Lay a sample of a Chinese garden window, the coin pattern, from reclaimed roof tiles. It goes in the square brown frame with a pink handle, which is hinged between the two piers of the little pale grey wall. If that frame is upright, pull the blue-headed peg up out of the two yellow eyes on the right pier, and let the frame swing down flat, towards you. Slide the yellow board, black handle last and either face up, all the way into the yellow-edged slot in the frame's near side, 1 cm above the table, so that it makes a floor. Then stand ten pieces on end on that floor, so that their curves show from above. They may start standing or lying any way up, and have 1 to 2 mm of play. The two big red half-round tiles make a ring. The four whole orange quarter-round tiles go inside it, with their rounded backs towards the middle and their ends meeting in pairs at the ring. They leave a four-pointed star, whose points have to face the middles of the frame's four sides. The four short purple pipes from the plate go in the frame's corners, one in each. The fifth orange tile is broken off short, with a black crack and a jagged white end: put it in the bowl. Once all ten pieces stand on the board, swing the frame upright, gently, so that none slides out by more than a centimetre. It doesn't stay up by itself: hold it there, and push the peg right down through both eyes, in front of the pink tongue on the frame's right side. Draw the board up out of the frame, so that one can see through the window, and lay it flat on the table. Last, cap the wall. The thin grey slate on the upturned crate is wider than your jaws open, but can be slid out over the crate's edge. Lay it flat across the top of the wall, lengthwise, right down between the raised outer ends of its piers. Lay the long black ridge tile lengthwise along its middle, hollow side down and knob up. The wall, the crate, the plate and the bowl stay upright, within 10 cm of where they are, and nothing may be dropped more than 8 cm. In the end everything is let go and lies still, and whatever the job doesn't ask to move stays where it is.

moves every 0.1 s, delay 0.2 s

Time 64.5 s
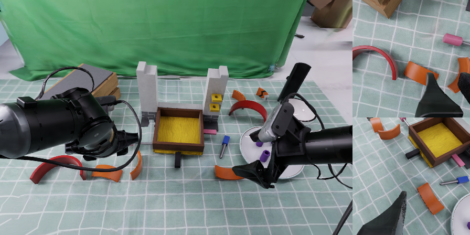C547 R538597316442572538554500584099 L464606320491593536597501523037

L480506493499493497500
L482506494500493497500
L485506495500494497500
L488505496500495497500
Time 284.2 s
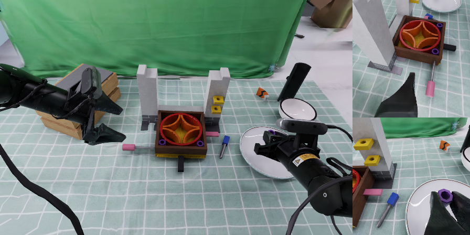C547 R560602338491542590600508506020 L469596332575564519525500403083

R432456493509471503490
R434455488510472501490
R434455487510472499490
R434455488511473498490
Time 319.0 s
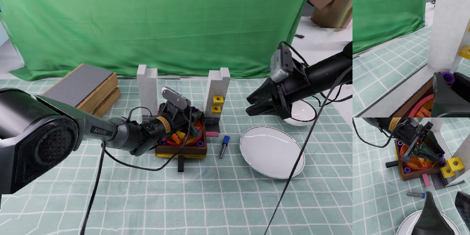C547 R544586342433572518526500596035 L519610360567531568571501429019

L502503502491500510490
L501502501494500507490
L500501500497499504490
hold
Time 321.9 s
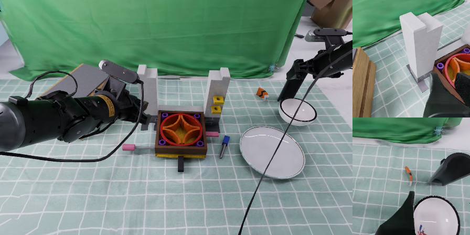C547 R597591386494579561600502508078 L477589346533556576588510454028

R507500506502502498500 L436496450484483504500
R505500506 L441499443484484503500
R505500505 L449504436482486501500
R505501505 L455508431481487500500
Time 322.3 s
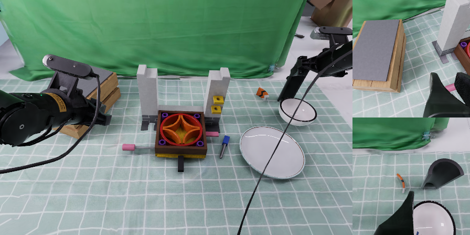C547 R600591388497577563600503501079 L455582332514567573595511472028

R504501504 L467512431481490498500
R502501503 L476514434481492497500
L486514447483495496500
L493513459486497496500
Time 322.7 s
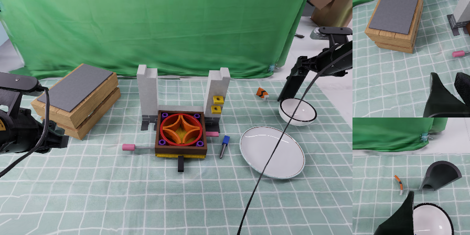C547 R601591389499577564600501501079 L441581311505578563599506485028

L498511476491499498500
L500509487494500499500
L499508494496500500500
L499507496497500500500
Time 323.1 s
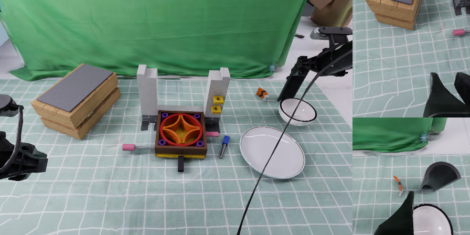C547 R602591389499576565600501500079 L439582299506584554599500489028

L500507497
L500507497
L500506498
L500503499
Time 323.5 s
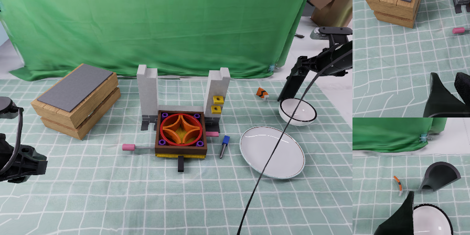C547 R602591389499576565600501500079 L439583298506585553599500489028

hold
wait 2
R500507506
R501513512
R501512511
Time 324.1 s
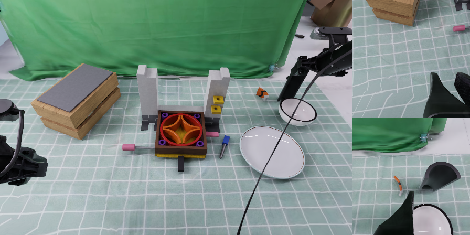C547 R602591389499576565600501500079 L439584298506585552599500489028

R500513511500500500500
R499511511
R498509510
R498509509
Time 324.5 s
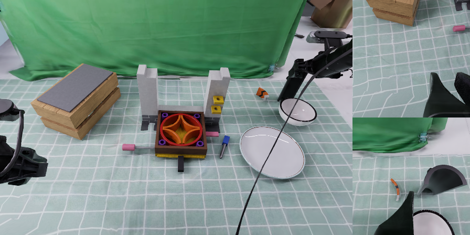C547 R603595393499576564600501500079 L439584298506585552599500489028

R498507508
R498506507501500499500
R498504505
R498504505
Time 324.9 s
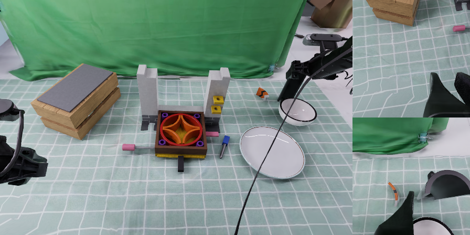C547 R603599396500576565600501500079 L439584298506585552599500489028

R498505505
R498506506
R498504504
R498502503
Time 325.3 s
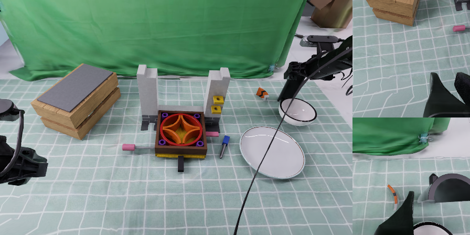C547 R603600397500576565600500500079 L439584298506585552599500489028

R498500501
R498499501
R498499500
R497499500500500500460
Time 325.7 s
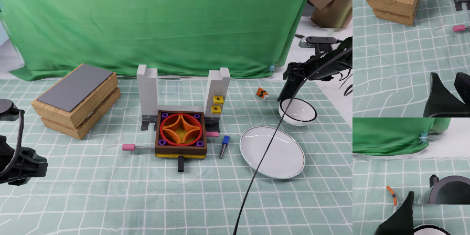C547 R603601398500576565600500500079 L439584298506585552599500489028

R498499500500500500460
R499499500500500500460
R499499500500500500460
R499499500500500500460
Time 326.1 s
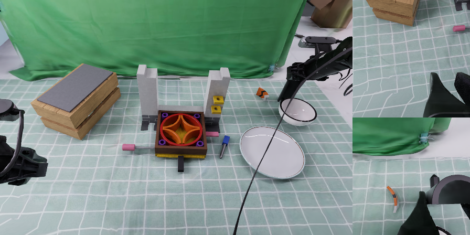C547 R602601398500576565600500499052 L439584298506585552599500489028

R500499500500500501460
hold
hold
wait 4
R500491500
